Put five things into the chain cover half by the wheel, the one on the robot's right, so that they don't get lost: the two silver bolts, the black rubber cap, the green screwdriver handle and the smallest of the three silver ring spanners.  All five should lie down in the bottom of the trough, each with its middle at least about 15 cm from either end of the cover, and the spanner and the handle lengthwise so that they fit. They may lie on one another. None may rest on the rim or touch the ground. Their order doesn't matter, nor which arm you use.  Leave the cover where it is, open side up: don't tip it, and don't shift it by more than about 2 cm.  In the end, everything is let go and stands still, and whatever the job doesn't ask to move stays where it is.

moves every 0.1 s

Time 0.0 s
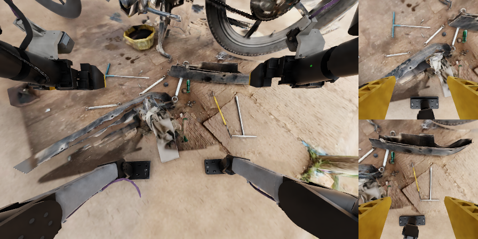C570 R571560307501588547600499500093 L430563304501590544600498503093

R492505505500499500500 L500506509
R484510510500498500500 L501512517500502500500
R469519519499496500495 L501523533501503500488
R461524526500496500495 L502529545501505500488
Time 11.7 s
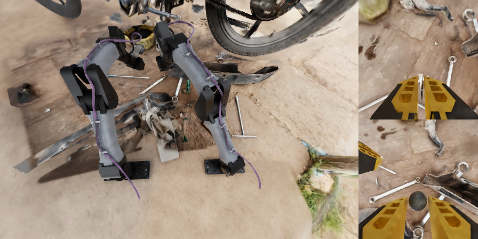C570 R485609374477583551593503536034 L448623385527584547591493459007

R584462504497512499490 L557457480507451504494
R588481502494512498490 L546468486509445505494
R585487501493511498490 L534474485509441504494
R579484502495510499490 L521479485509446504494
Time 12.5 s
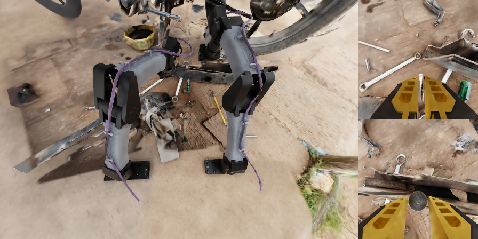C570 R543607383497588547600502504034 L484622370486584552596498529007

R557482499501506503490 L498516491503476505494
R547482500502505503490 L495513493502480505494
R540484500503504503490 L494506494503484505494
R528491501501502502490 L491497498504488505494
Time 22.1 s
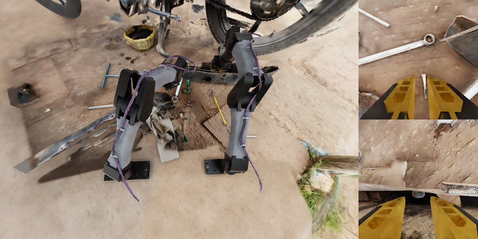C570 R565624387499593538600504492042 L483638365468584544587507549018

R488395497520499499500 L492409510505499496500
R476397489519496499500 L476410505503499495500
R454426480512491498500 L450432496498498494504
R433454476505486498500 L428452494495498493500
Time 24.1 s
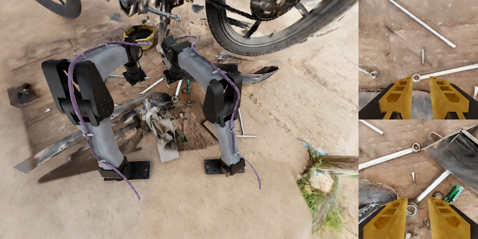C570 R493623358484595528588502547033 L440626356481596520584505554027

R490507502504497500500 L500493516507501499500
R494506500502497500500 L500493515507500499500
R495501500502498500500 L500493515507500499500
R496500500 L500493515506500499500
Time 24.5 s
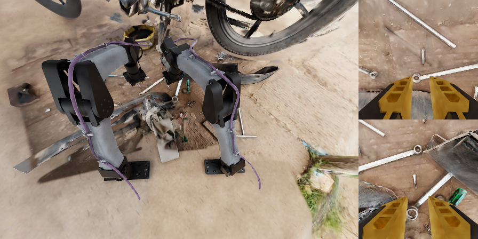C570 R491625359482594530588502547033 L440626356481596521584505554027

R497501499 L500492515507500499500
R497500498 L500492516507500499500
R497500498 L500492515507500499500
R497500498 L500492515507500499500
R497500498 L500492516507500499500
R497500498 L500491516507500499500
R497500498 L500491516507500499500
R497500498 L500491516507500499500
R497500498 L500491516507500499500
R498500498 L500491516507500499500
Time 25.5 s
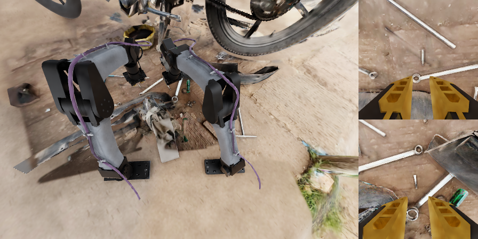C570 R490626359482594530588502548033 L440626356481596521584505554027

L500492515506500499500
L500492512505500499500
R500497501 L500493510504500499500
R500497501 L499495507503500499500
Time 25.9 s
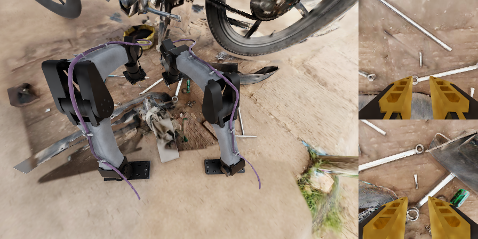C570 R490626358482594529588502548033 L440625358481595524584503554027

R500497501 L499495507
R500497501 L499495506
R500497501 L499495506
R500497501 L499495506
R500497501 L498495506
R500497501 L498495506
R500497501 L498495506
R500497501 L499495506
R500497500 L499495506
R500497500 L499496506
R497512501501497500500 L495510509
R495524502501495500500 L492522512
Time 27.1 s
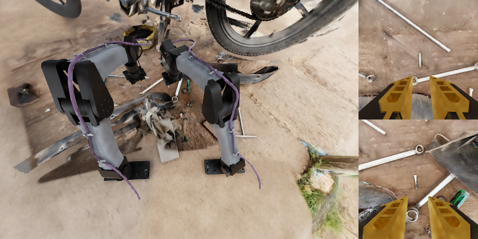C570 R490627358482594530587501550033 L440625359482595526584501554027

R495526501500495500500 L492524511
R494527503500495500500 L492534509
R493527504500496501500 L494537506
R494528503499496501500 L495536505
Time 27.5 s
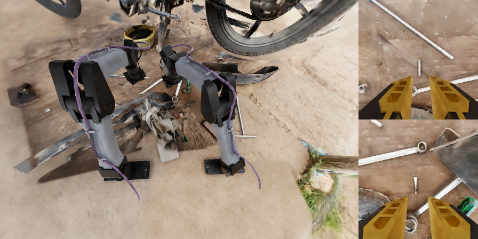C570 R489634360482594530585499553033 L438631363482594527584500554027

R495525501499497501500 L496530503
R495522501 L496525503
R495518501 L496523503
R495517502 L496523502
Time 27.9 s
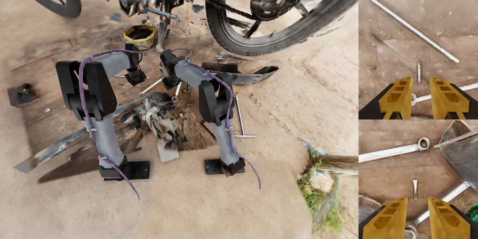C570 R489638361482593531584499554033 L437636364482594528584500554027

R496515500 L497521500
R496514500 L497519500
R495513501 L497519500
R495513501 L497521500
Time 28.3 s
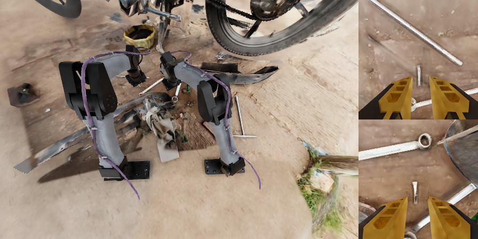C570 R488641361482594530584499555033 L437638365482594528584500554027

R495514502 L497523500
R495509502 L497519499
R495504502 L498516499
R495503502 L498513499
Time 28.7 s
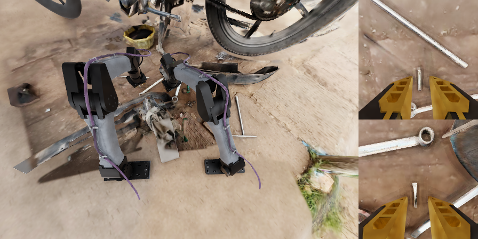C570 R488643361482594530584499555033 L436640365482594528584500554027

R495503502 L498512498
R495503502 L498513498
R495503501 L498513498
R495503502 L498513498
R496503501 L498513497
R496503501 L498513498
R496503501 L498513498
R496503501 L499513497
R496503501 L499513497
R496503501 L498513497
R496503501 L498514497
R496503501 L499516497
R496503501 L499516497
R496503500 L499516497
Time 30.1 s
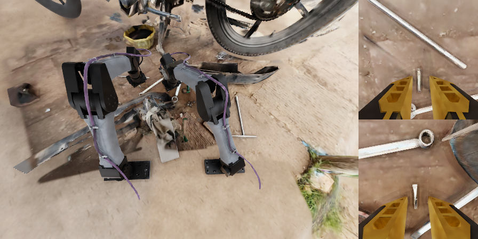C570 R488643362482594530584499555033 L436640366482594529584500554027

R497503500 L499516496
R498503499 L499515496
R498503499 L499515496
R498503499 L499515496
R498503499 L498515496
R498503499 L499515496
R498503499 L499515496497500500500
R498503499 L499515496
R498503499 L499515496
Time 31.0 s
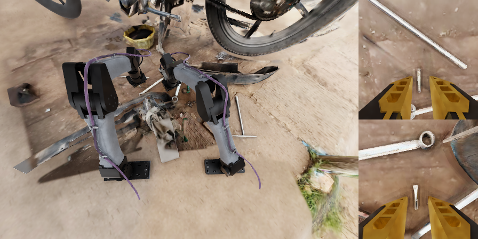C570 R487643362481593530584499555033 L436640366482594528584500554027

R499502499 L498515496
R499502499 L498515496
R500502498 L499513496
R500502498 L499509497
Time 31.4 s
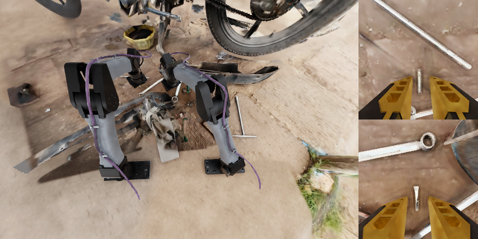C570 R487643362480593530583500555033 L436642365482594527584500554027

R501502498 L499508497
R501503498 L499508497
R501503498 L498508497
R501502498 L498508497
R501502498 L499508497
R501502498 L499508497
R501502498 L498508497
R501503498 L499508497
R501502498 L499508497
R501502498 L499508497
R503501497499500499468 L499507499499500500473
R505500497500500498468 L500505500500500500473
R505500497500501498488 L500505500500500500490
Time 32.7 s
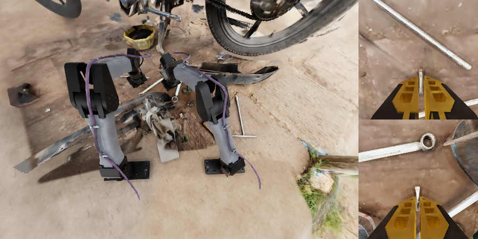C570 R487643362480593530583500555003 L436642366482594528584500554006

R505501496 L500505499500500500495
R505501496 L500505499499500500495
R505501496 L500505499499500500495
R505500496 L500504499
R505501496 L500504499
R505501496 L500504499
R505501496 L500504498
R505501496 L500504499
R505500496 L500504499
R505501496 L500504499
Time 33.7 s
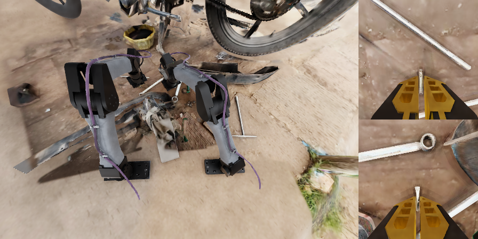C570 R487643362480593530583500555003 L436642366482594528584500554006

R505501496 L500504499
R505501496 L500504499
R505501496 L500504499
R505501496 L500504499
R504501496 L500504499
R504501496 L500504499
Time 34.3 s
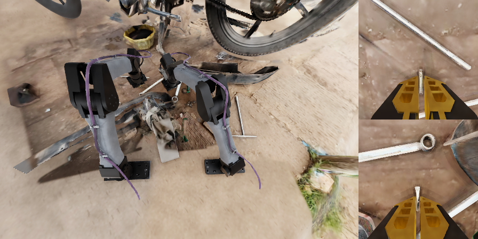C570 R487643362480593531583500555003 L436642366482594528584500554006

R504501496 L500504499
R504501496 L500504499
R503491497 L500504499
R503481497 L500504499
R502470498 L500503499
R501459500 L500503499
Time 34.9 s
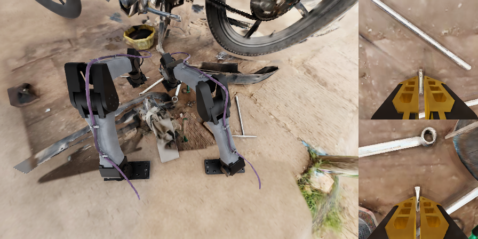C570 R488642361481594528583500555003 L436642366482594528584500554006

R499441504 L500493499
R499431504 L500483499
R507425503503498499498 L500473499
R515425501504496497498 L500461500
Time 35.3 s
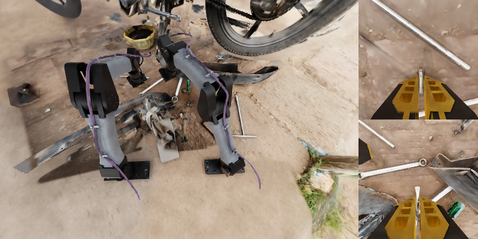C570 R486620364478591534583499556003 L436641366482594527584500554006

R536438502507489489498 L500444501
R554447507509484483498 L500431499
R575462515510480477498 L511422498
R587455525513477476498 L523416496502501500495
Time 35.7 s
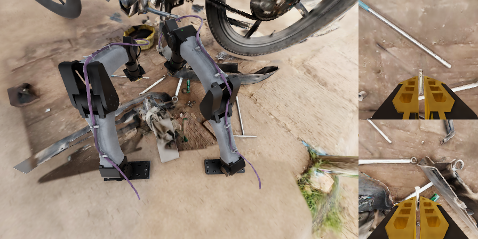C570 R498612367485592535572485568003 L437628369482594528584500554006

R590455531515475477498 L548431495504501499495
R588458529514474477498 L572451492504502499495
R581462527513474478498 L584469489503502499495
R575466527512474479498 L583473494505501499495
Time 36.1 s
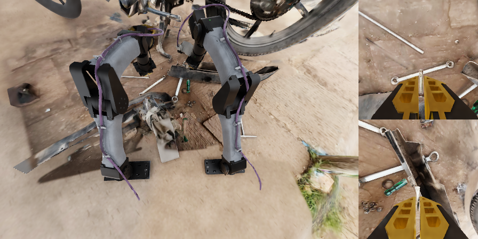C570 R526608375497592539550468580003 L459619369486594531587497549006

R567469527512475482498 L567483499506499500495
R562469528513476484498 L554497499505496501495
R554470529514478486498 L540510497503496502495
R547473528515479487498 L532514499504496501495
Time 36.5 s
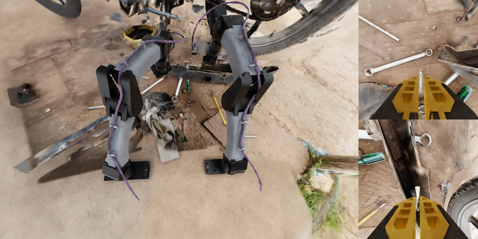C570 R545608381502590543527458587003 L478624368487594533588496547006

R535481524512484490498 L526510501505496501495
R526488519508488493498 L523508504507497500495
R514486516507492497498 L518507505506497501495
R507492514505495499498 L515505504506498501495
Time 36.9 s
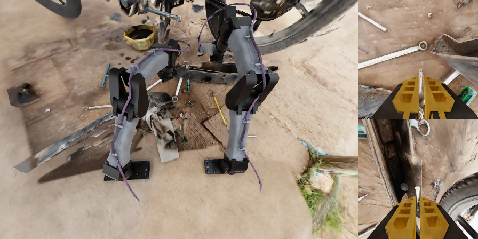C570 R553608385504588547514453587003 L484631368487593533588495548006

R504497510503497500498 L511498504505498501495
R503498507 L507490504506498501495
R504494505503499502498 L505486504505498501495
R504490505503500502498 L504485503505498501495
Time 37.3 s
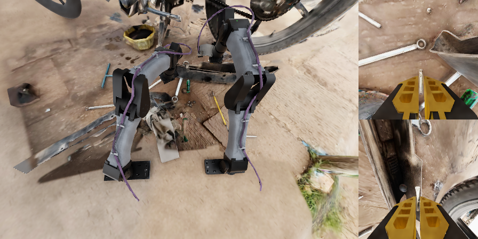C570 R553610386504589546512454588003 L485633368487593534587495548006

R503490505503500502498 L504485502505499501495
R504488505504500502498 L504485502505499501495
R504491504503500502498 L504485502504499501495
R504492503503500502498 L504484502504499501495
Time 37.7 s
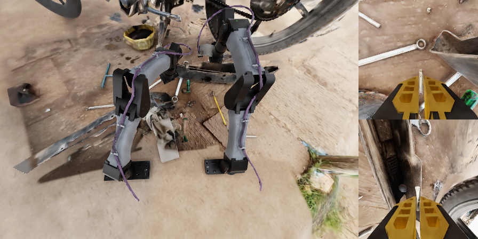C570 R553610386504589546512454588003 L485633368487593534587494548006

R504490504503500502498 L504484502504499501495
R504488504504500502498 L504484502504499501495
R504483505505500502498 L504484502504499501495
R504484505505500502498 L504484502504499501495
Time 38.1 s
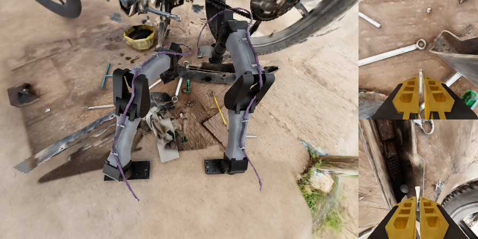C570 R553612386504589545512455588003 L485633368487593534587495549006

R504482506505500502498 L504484502504499501495
R504483506505500502498 L503485502504499500495
R503482506505500502498 L502486502503499500495
R504483505505500502498 L500487502
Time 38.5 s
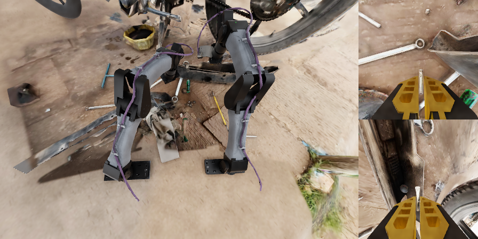C570 R553612386504589545512455588003 L486633368485592535587495549006

R504483505505500502498 L500487502
R504483505505500502498 L500487502
R503483505505500502498 L500487502
R504483505505500502498 L500487502
R504484505505500502498 L500487502
R503484505505500502498 L500487502
R503484505505500502498 L500488501
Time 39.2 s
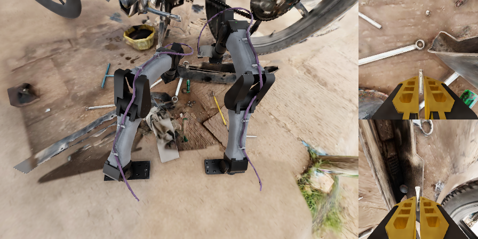C570 R553612386504589546512454588003 L486632368485592536587495549006

R503484504504500501498 L500489501
R503484504504500501498 L500489501
R503484504504500501498 L500489501
R503484504504500501498 L500489501
R503485503504500501498 L500490500
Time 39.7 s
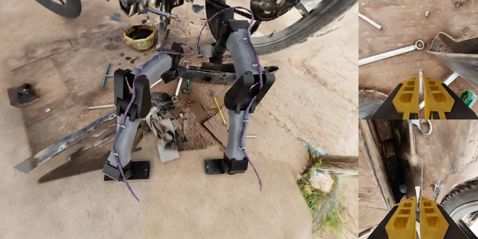C570 R553611386504589546512454588003 L486632369485592536587495549006

R503486503504500501498 L500490500
R503486503503500501498 L500490500
R503486503504500501498 L500490500
R503484504504500501498 L500490500
R503487503503500501498 L500490500
